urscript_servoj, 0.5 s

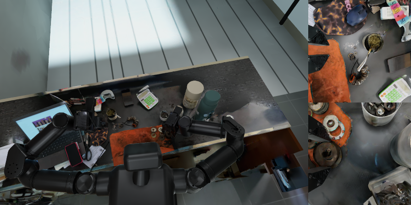R joints 89 -122 -72 -129 -167 -12 -74, 345 -166 23, -1 0 -100, -50 -87 0, 51. L joints 81 96 98 -130 174 44 77, 343 237 206, 25 -17 -95, -5 -98 17, 18. Camera -93 -48 1276, 48 -2 -87, -3 -100 0
servoj([1.5464, -2.1279, -1.2608, -2.2490, -2.9230, -0.2114, -1.2841]) # right
rq_move(128) # right
servoj([1.4206, 1.6793, 1.7126, -2.2631, 3.0297, 0.7669, 1.3439]) # left
rq_move(211) # left

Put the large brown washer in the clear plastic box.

servoj([1.4942, -2.1052, -1.3048, -2.2818, -2.9798, -0.2050, -1.3376]) # right
rq_move(154) # right
